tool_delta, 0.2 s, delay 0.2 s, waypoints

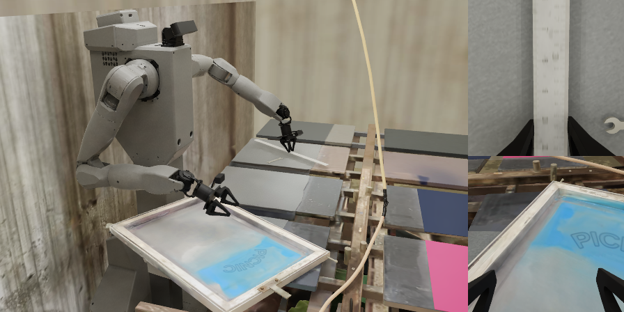R -8 758 1502, 87 38 -32, -35 2 -94, 89. L 319 833 2379, 22 94 -25, -75 1 -66, 29. Camera 873, 0 34 94, 100 0 0

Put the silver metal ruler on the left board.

L499472505501501503471
